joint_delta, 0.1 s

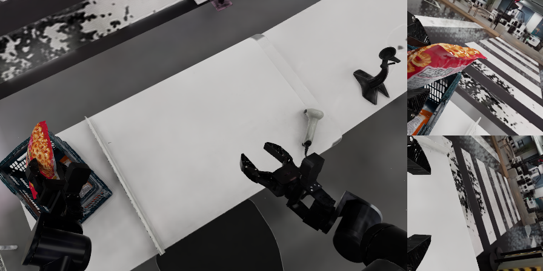R joints 51 -19 -4 -149 -39 17 -17, 340 -225 273, 93 8 -37, -5 -95 -31, 82. L joints -43 53 -58 -101 23 47 20, 643 316 236, 90 12 -42, -29 -56 -77, 60. Camera 225 17 1068, 27 -17 -95, -54 -84 0

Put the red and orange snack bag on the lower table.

R476494491479442556467501 L479520483449479531485495
